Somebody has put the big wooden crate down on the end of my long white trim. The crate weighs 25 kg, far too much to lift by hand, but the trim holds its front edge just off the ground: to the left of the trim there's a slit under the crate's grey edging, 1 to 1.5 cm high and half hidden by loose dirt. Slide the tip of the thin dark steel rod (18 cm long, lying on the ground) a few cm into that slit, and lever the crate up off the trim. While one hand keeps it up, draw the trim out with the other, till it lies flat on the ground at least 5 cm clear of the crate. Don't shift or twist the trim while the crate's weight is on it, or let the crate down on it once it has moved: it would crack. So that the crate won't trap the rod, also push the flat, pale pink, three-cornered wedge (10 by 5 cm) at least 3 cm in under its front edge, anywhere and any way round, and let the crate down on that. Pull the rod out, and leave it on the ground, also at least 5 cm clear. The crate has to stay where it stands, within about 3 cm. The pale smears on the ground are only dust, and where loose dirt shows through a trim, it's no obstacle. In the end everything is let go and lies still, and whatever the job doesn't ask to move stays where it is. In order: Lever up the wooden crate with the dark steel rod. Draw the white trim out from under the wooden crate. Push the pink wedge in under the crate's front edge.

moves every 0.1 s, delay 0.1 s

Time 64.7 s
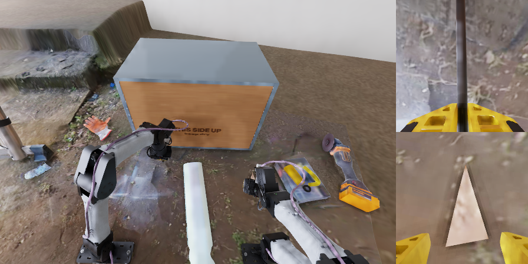C547 R567688338510580560598502482061 L458683372499599517600502492009

R502501498 L501497504
R502500498 L501497504
L501497504
L501497504
L501497504
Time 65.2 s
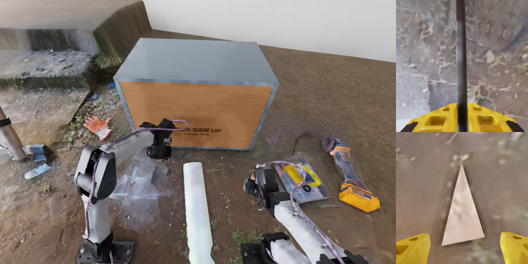C547 R568688338511580559598501481061 L458683372499599517600502492009

L501497504
L501497504
L501497504
L501497504
L501497504
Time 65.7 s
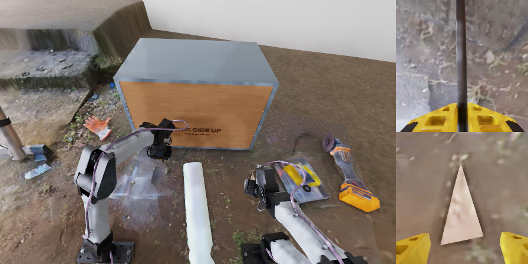C547 R568688338511580559598500481061 L458683372499599517600502492009

L501497504
R499509503 L501497504
R498517505 L501497504
R497520507 L501497504
R496516510 L501497504
R496508514505499501500 L501497504
R496505514506499501500 L501497504
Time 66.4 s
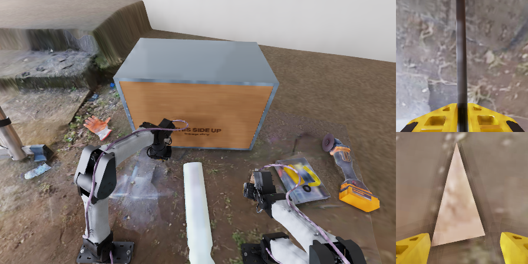C547 R568696337512582556598499481061 L458683372499599517600502492009

R496505512505499501500 L501497504
R496501510504499501500 L501497504
R497502509504499501500 L501497504
R497503508503499501500 L501497504
R497507506 L501497504
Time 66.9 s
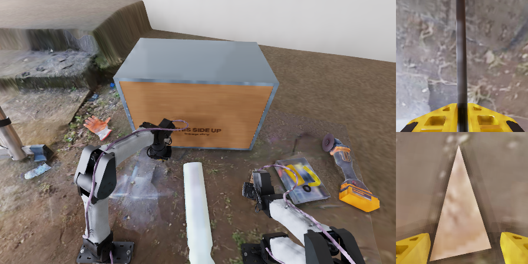C547 R568698339512581558598499481061 L458683372499599517600502492009

R497506505 L501497504
R496502506503499501500 L501497504
R496502504 L501497504
R496502502501499501492 L501497504
R497502502500499501492 L501497504
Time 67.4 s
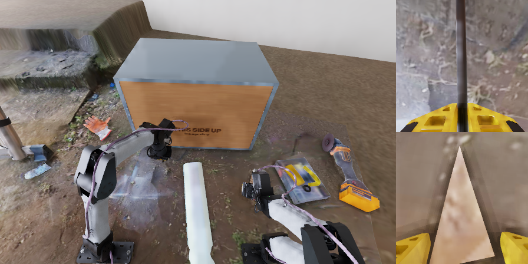C547 R568699340512579560598499481060 L458683372499599517600502492009

R497502501500499501484 L501497504
R497502501500499501484 L501497504
R497502501500499501484 L501497504
R497502501500499501484 L501497504
R497502501500499501492 L501497504
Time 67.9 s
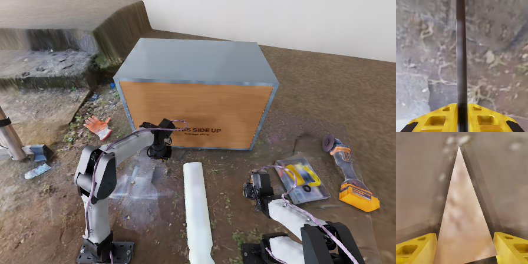C547 R568699340512579560598499481049 L458683372499599517600502492009

R497502501500499501492 L501497504
R497502501500499501492 L501497504
R497502500 L501497504
R497502500 L501497504
R497502500 L501497504
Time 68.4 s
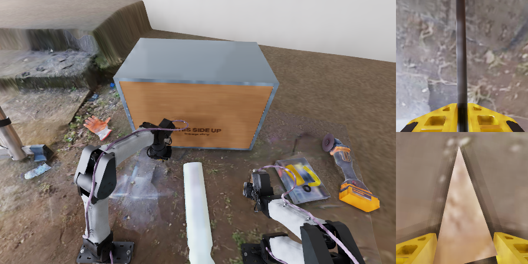C547 R568699340512579560598499481049 L458683372499599517600502492009

R497502500 L501497504
R497502500 L501497504
R497502499 L501497504
R497502499 L501497504
R497502499 L501497504
R497502499 L501497504
R497502499 L501497504
R497502499 L501497504
R498502499 L501497504
R489485499 L501497504
R481468500 L501497504
R469464506499497501490 L501497504
R467465516501498501490 L501497504
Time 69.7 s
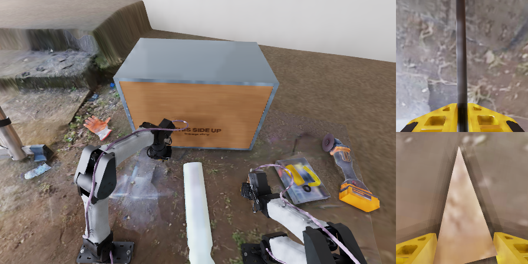C547 R563696340509580560599500486049 L458683372499599517600502492009

R473477515500499500490 L501497504
R474488515499499499490 L501497504
R472490519500499499490 L501497504
R468489524502498499490 L501497504
R465487528504497500490 L501497504
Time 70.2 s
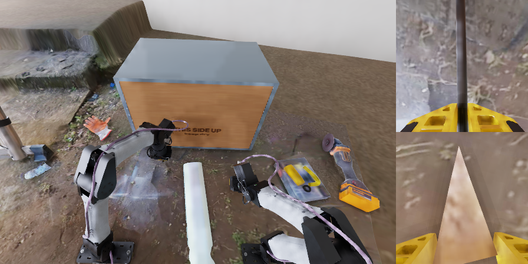C547 R549692346503582557600500495049 L458683372499599517600502492009

R464485530505497501490 L501497504
R463484531506497501490 L501497504
R461484533507496502490 L501497504
R462486533507495502490 L501497504
R466487530506496502490 L501497504
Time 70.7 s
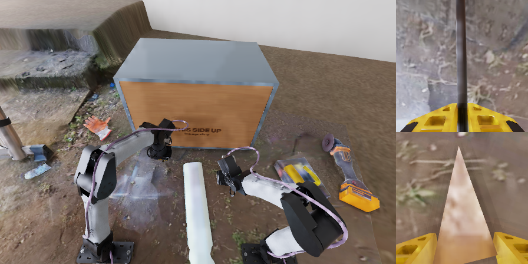C547 R533693355497583556600499506049 L458683372499599517600502492009

R470490528506498502490 L501497504
R474491525506499502490 L501497504
R478492523505500501490 L501497504
R484491519505501501490 L501497504
R487490519505502501490 L501497504
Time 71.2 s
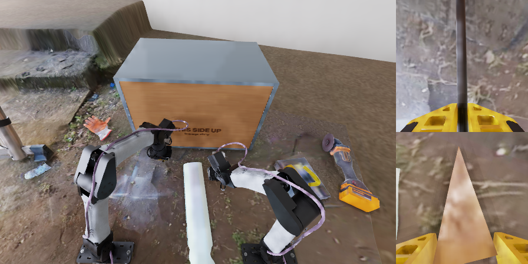C547 R524695361495583556599499510049 L458684372499599517600502492009

R490491517506503502490 L501497504
R491492517505503501490 L501497504
R491493517505503501490 L501497504
R491492517505503502490 L501497504
R491491517506503502490 L501497504
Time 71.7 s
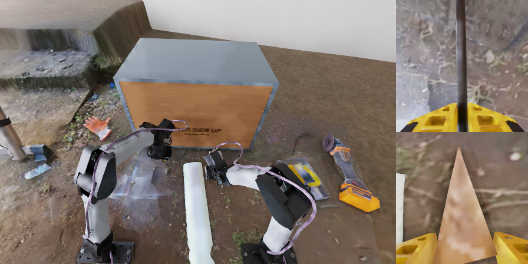C547 R522697363495583556599499511049 L458684372499599517600502492009

R492491516506503502490 L501497504
R493489515506503502490 L501497504
R494488514505503502490 L501497504
R495487512505502501490 L501497504
R496487512504502501490 L501497504
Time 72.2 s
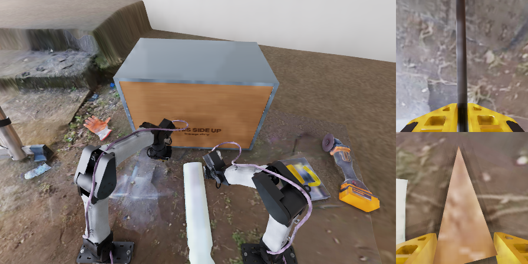C547 R521698364495582557599499510049 L458684372499599517600502492009

R496488511504502501490 L501497504
R496488511504502501490 L501497504
R497489510504502501490 L501497504
R497489510504502501490 L501496504
R497489510504502501490 L501497504
R497489510504502501490 L501497504
R497489510504502501490 L501497504
R498490509504502501490 L501497504
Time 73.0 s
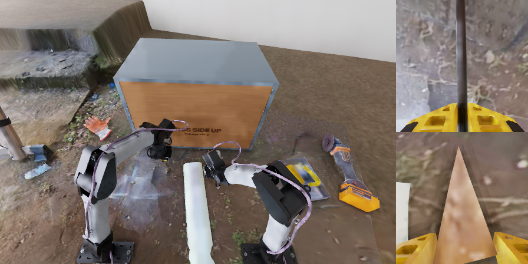C547 R521697365494581558599500510049 L458684372499599517600502492009

R499492507503502500490 L501497504
R500496504 L501497504
R500497502 L501497504
L501497504
L501497504
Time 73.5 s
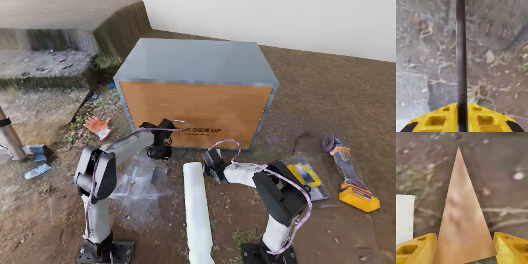C547 R520696367495580560600500509049 L458684372499599517600502492009

L501496504
R500503503499501500490 L501497504
R500507506 L501496504
R500511507497500500490 L501497504
R501514508497500500490 L501496504
R499510510 L501496504
R499506513 L501496504
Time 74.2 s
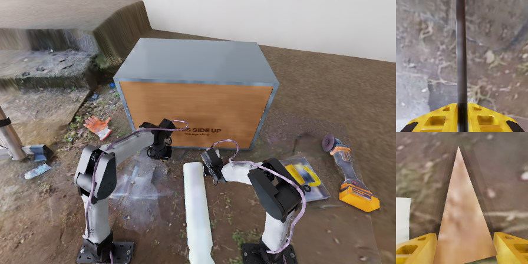C547 R519699369496581559600499508049 L458684372499599517600502492009

R499504514 L501497504
R500503515 L501497504
R500503515 L501496504
R500503515 L501496504
R500503513497498500490 L501496505
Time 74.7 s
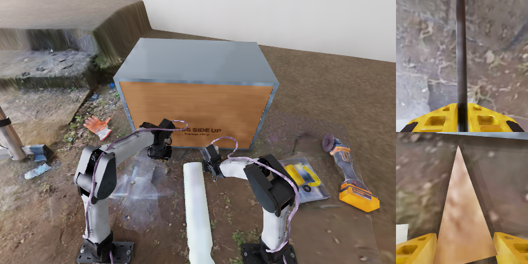C547 R519699375496580559600500507049 L458684372499599517600502492009

R499503513497498500490 L501497504
R500503512497498500490 L501496504
R501505511497498499490 L501496505
R502506511497498499490 L501496504
R502506511497498499490 L501496504
